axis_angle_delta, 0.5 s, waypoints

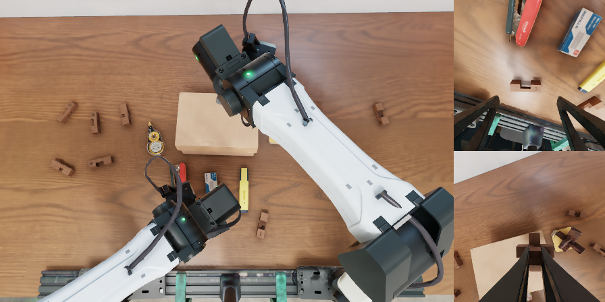R 412 -40 175, 47 -13 -87, -30 -95 -2, 17. L 125 80 62, -1 1 -100, 42 -91 -1, 89. Camera 145 4 705, 25 1 -97, 0 -100 -1

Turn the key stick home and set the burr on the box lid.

right position: 0.5 0.2 -1.6; rotation: -0.52 0.85 -0.02 1.5; gripper: 0.0
left rotation: -0.74 0.65 0.19 0.1; gripper: 9.1
